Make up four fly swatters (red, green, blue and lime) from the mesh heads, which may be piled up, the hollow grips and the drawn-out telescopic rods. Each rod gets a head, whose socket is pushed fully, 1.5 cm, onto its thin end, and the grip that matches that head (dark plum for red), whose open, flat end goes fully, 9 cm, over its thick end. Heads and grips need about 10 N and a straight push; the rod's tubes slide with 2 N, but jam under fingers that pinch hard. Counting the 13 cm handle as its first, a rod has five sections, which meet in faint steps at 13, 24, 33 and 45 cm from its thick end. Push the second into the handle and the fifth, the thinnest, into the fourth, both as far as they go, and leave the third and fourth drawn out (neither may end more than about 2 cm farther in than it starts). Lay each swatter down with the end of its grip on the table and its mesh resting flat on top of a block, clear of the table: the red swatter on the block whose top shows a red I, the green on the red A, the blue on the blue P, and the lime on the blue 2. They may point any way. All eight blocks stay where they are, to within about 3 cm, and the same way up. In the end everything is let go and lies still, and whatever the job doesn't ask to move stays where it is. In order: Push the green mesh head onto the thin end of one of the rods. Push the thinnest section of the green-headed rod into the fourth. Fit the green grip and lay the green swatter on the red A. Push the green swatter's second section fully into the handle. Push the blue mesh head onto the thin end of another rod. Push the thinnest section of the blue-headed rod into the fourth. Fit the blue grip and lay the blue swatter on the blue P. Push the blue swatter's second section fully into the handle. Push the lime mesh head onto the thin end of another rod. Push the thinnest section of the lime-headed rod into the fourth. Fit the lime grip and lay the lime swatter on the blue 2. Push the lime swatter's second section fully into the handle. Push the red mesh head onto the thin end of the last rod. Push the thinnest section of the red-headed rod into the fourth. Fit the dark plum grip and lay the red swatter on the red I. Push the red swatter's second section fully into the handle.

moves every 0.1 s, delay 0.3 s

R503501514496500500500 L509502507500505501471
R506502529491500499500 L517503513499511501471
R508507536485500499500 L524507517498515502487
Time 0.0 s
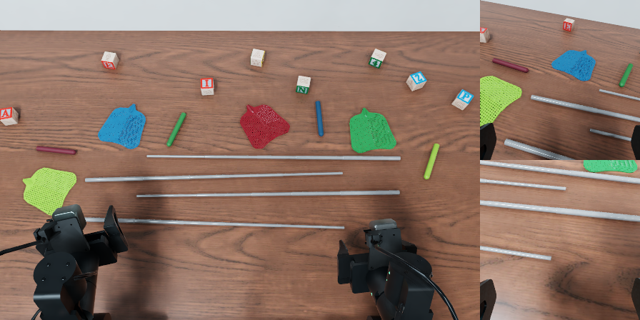C566 R552702294494561579599495511092 L422688304486534593598492517091

R503502524490498500500 L519509511497512502500
R503493529494498500500 L522509511497514503471
R504490537494498500500 L524507514498516503471
R506490546491498499500 L528508517497518504487
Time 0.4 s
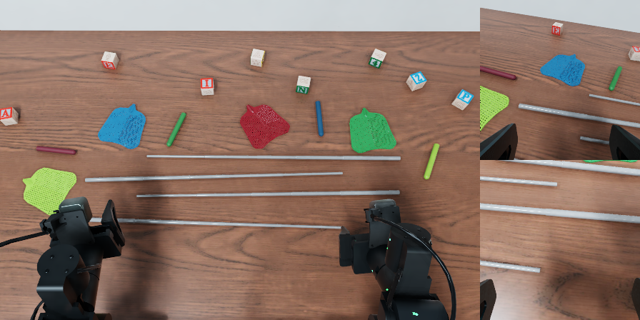C566 R555706302496573569599496510092 L427689309495534594599492509063

R505492533495498499500 L522510510496515503500
R505491534496499499500 L523509507497515503495
R507490540495499499500 L526505509499517503495
R508490549492499499500 L529507511499519504500
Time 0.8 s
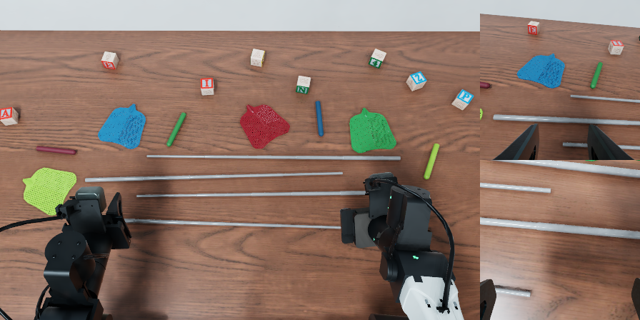C566 R556707312495581559599497511092 L432690314506536593600494496034

R507493534495499499500 L523508506498515503500
R507493534495499499500 L524506505498515503500
R508495537493500499500 L526503507500517503500
R510496547491500499500 L530504509500519503500
